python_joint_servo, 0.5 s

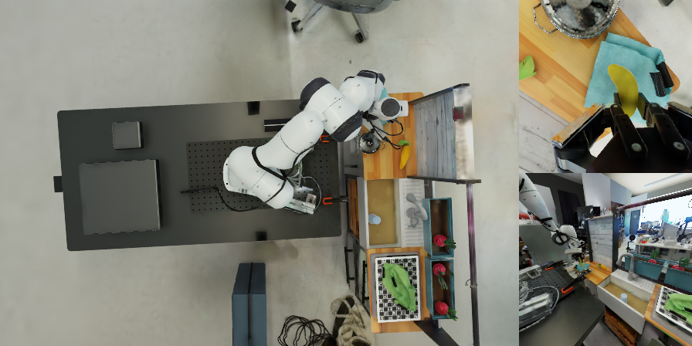R joints 48 55 -15 -110 56 170 -62, 536 267 74, 16 6 -99, -73 68 -7, 25. Camera 12 62 2009, -1 -3 -100, 100 -1 -1
arm.servo_j([0.836, 0.959, -0.266, -1.917, 0.975, 2.959, -1.075])
arm.gripper.move(0.025)

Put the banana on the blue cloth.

arm.servo_j([0.845, 1.088, -0.257, -1.794, 0.987, 2.958, -1.008])
arm.gripper.move(0.000)
